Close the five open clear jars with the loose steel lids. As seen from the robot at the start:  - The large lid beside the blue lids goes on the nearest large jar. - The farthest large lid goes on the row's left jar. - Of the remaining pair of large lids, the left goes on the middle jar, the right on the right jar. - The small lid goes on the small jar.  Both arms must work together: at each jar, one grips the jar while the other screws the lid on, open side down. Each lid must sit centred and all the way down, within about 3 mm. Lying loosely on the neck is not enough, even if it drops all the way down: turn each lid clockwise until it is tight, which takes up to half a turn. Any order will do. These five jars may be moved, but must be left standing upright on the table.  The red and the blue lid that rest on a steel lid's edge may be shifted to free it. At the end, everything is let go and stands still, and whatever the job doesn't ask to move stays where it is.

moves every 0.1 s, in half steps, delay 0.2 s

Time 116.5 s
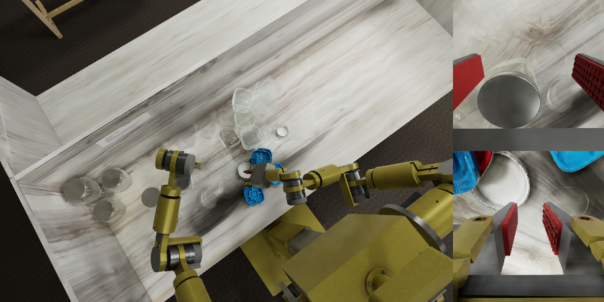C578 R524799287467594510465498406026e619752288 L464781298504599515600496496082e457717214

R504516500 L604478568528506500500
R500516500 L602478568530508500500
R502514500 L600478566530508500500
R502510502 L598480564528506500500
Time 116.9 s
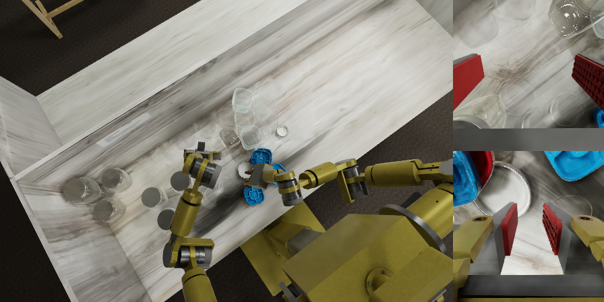C578 R524801287471595511464499407026e617750290 L482777311505594533600498492082e463725215

R502504502 L570494556518504500500
L542510546510502500500
L518516532
L506516520
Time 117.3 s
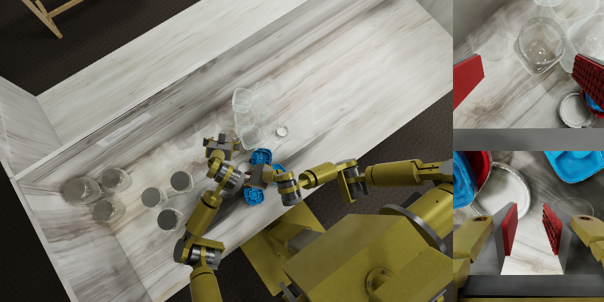C578 R524803287471595511464499407026e617750290 L500774326506587549599500488082e470729217

L502508510
hold
hold
hold
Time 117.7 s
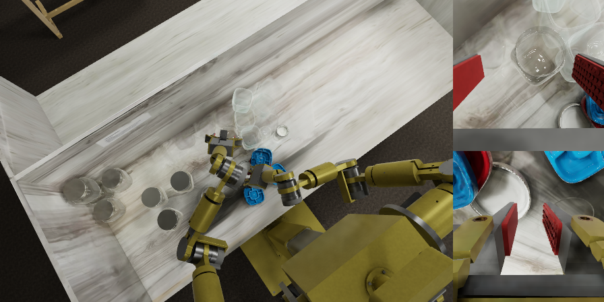C578 R524803287471595511464499407026e617750290 L500776328506587549599500488082e472729218

hold
R498506500 L496506508500500500460
R494514500 L492512516500500500460
R492526502 L484526530498500500460
R492536504 L480534544500500500474
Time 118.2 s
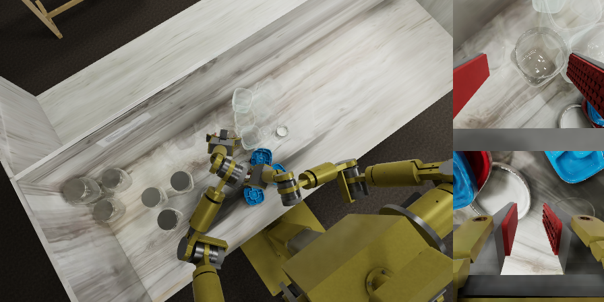C578 R524804287471595511464499407026e618750290 L500778329506587549599500488054e473729219

R496534502 L486534532500498500493
R498528502 L492534514
R500524500 L496530506
R502522500 L498530500
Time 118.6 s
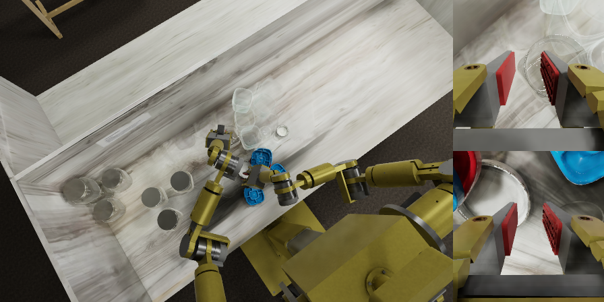C578 R522810287471595511464499407026e618751290 L497784336506587549599500488026e475727221

R502516500e502506486 L500522500
R500512500e500506484 L500516500
R500506498500502500474 L500508498500500500474
R500502500500502498474 L500502498500500500474
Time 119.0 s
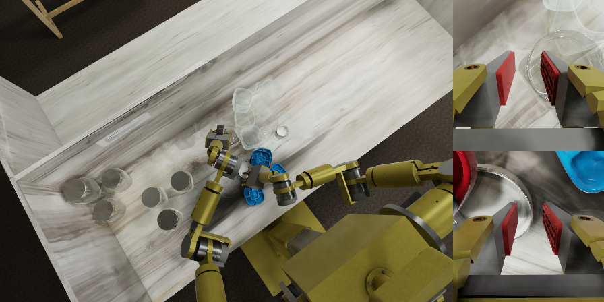C578 R523814287471595511464500407026e619752288 L497789337506587550599500489026e475728220

R500500500500500500483 L500500500500500500484e492494500
Le492492502
hold
hold
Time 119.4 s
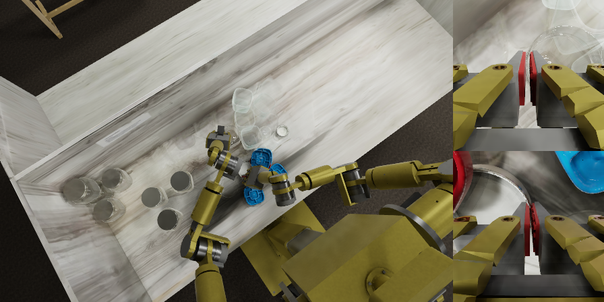C578 R523815288471595511463500407002e619753287 L497789336506587549599500488003e475729220

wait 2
R496498498
R494496498
R482492494498500506499
R468488490494500514499
R460486488492500522499
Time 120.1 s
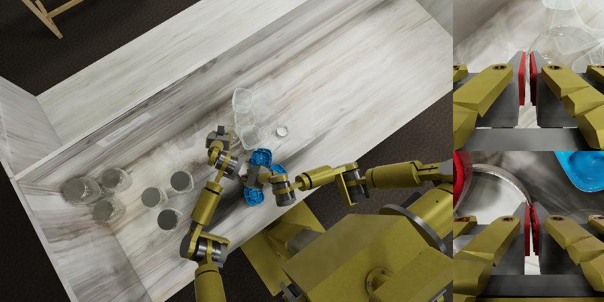C578 R521814287470595511463499407002e620753287 L497789336506587549599500488003e475728220

R454484488492500526499
R458488486492500524499
R460488486494500522499
R470492490496500516499
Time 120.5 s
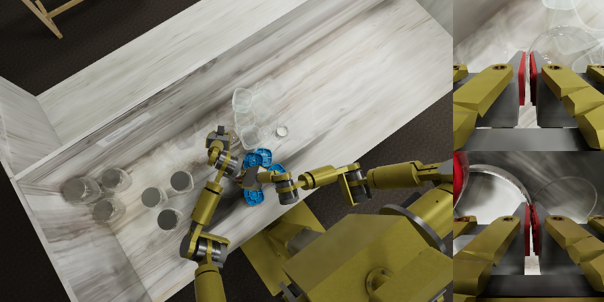C578 R512811284456589506465488407002e623755287 L497789336506587549599500488003e475728220

R482496494496500510499
R492498498
Re502504490
Re500502490
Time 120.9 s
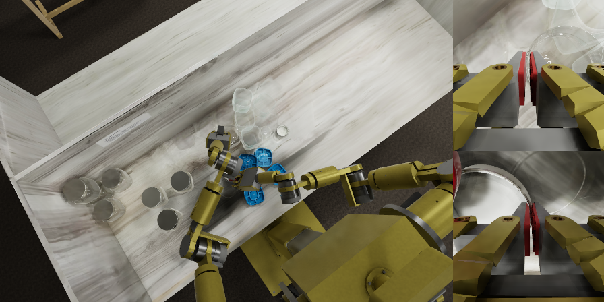C578 R506810282446584503466482408002e626758286 L497789336506587549599500488003e475728220

hold
hold
hold
R494500498
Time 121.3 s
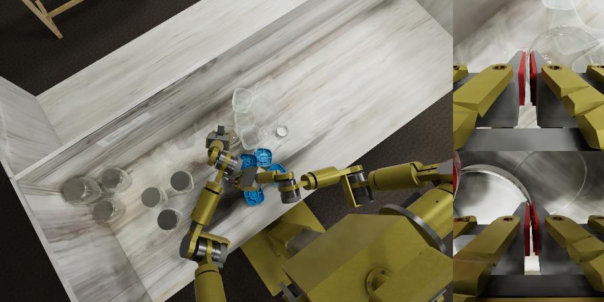C578 R506810282446584503466481408002e626758285 L497789336506587549599500488003e475728220

R486500496
R474498490
R468500490
R472498492
R480498494
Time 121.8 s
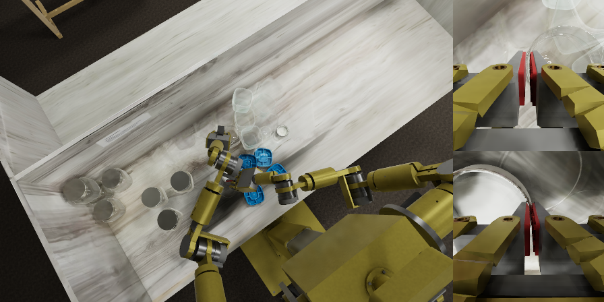C578 R502809281446584503466481408002e623756285 L497789336506587549599500488003e475728220

R490500498
hold
hold
hold
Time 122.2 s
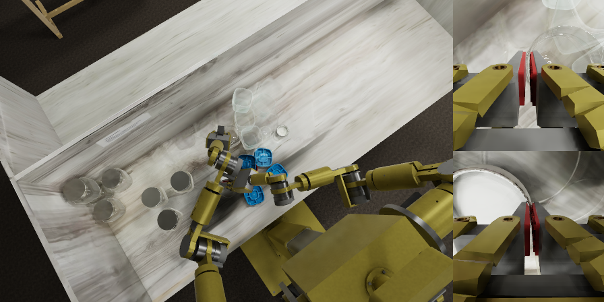C578 R499809281446584503466481408002e620754286 L497789336506587549599500488003e475728220

R500486500
R500470500
R502446500
R500422500
R526418520486502510499 L500488500
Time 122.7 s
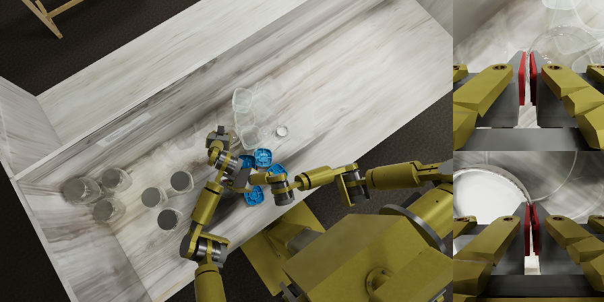C578 R500806281447584503465482408002e620753287 L497789336506587549599500488003e475728220

R556422538472504518499 L500476500
R584434556460508522499 L492464476500508500498
R592434560454508524499 L486460452500516498498
R598438566454510524499 L470478416500528500498
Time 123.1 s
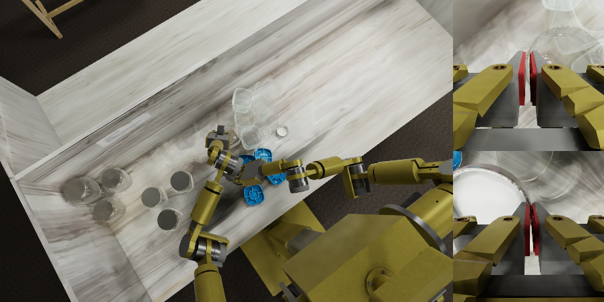C578 R509786286437577489467460414002e630756295 L497785334507587549599500485003e471728218

R598436566454510526499 L460494388500536500498
R598436568454510526499 L453504374500536500498
R598436568454510526499 L455502374500536500498e430530402
R598436568454510526499 L462514394500532500498e450524414
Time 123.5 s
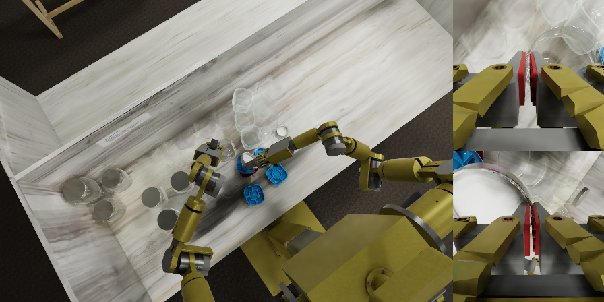C578 R529772298423556469473427437002e654764299 L490782313519587546592500461003e457732205

R596436568454510524499 L470524414500526500498
R556424572448510528499 L480532452500512500498
R518414576442510532499e488502486 L492536488
R454426558452510526499e436500490 L500526500
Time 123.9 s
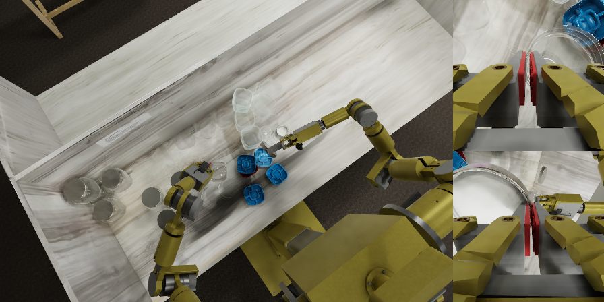C578 R547756311412525459488406469002e668766298 L484786296527587542584500446003e448736191

R400440540464508520499 L500514498
R386446524470504518499 L500506498500500500525
R388450522472504516499 L500502500500500500525
R418464516480502512499 L500500500500500500522
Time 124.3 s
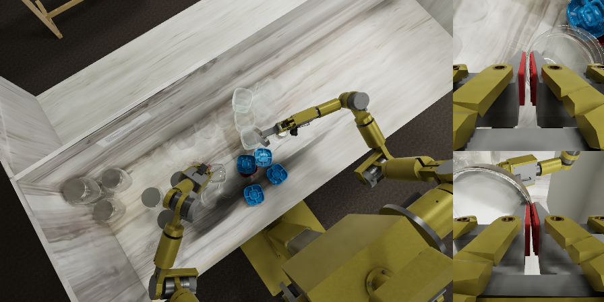C578 R531742322408497462503400499002e658764297 L484789296528586542584500446005e448738188

R448476508488502508499 L500500500500500500505
R476488504494500504499 L500486500
R492496500e514498518 L500470500
Re524500520 L510442510508504492540
